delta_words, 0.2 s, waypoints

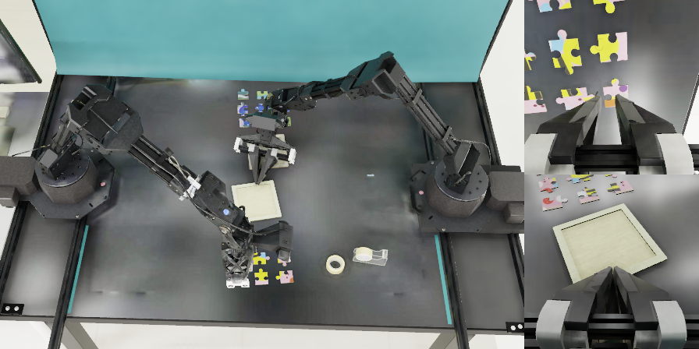R -5 1236 814, -23 42 -88, -96 3 26, 0. L -40 1214 562, 8 100 -4, -1 -3 -100, 13. Camera 1254, 0 83 56, 100 0 0

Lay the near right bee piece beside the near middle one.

R up 30 away 5 cw 6 tipleft 2 open 14 L left 13 up 57 away 50 tipnear 4 cw 3 tipright 13 open 1
